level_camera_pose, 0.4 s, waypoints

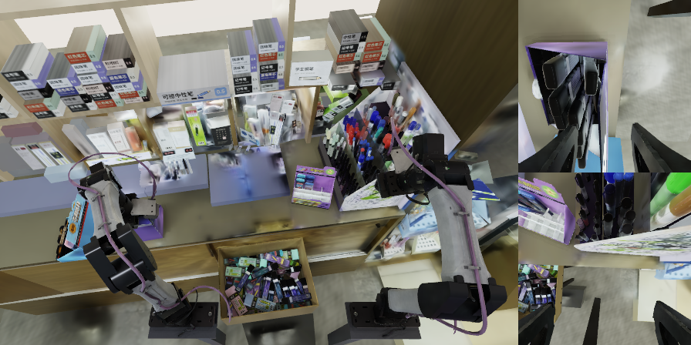R 361 717 440, -7 89 46, 99 -1 17, 71. L -432 845 395, -3 100 3, 18 4 -98, 39. Camera 1016, -2 83 56, 100 3 0
R590679360493589546599499517071 L392711349497600503518504402039

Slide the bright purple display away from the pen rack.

R579687373481590539585494553058 L394697349490598516519517403040
